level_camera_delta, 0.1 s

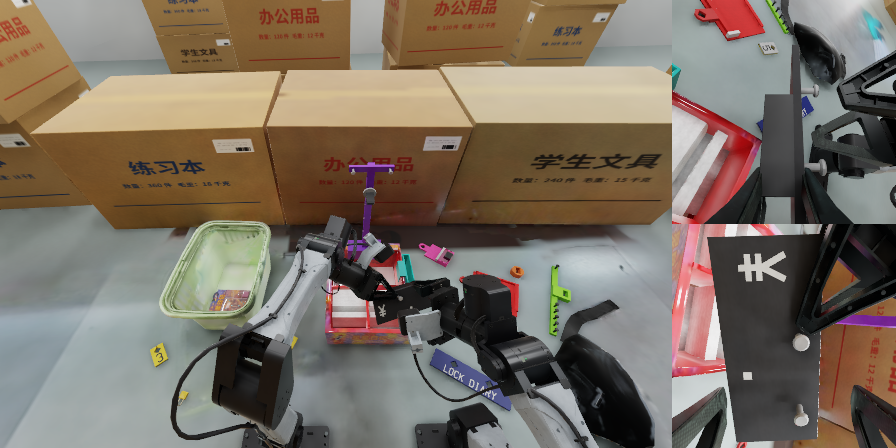R 173 585 305, -42 60 69, -17 -79 59, 79. L 112 594 334, 84 52 -13, 27 -62 -74, 23. Camera 822, -2 73 68, 100 2 0

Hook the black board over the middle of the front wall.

R509493480498498499501 L500500500500500500489
